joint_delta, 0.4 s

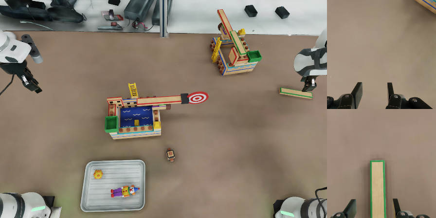R joints 14 29 -26 -118 -3 144 94, 574 -689 79, -5 -24 -97, -98 18 0, 57. L joints -16 -14 11 -141 1 125 49, 438 498 242, -5 -4 -100, -80 -60 6, 40. Camera 11 -1 904, 45 0 -89, 2 -100 1

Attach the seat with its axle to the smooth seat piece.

R481550513503512546493501 L500500500500500500500499
